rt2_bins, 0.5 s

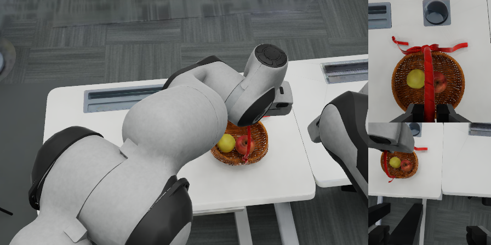R 307 -390 411, 2 -1 -100, 2 -100 1, 78. L 474 -247 214, 1 0 -100, -10 -99 0, 12. Camera 70 -9 1056, 44 -6 -90, -15 -99 0

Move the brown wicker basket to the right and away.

0 128 128 128 128 128 128 0 128 128 127 128 128 128 137
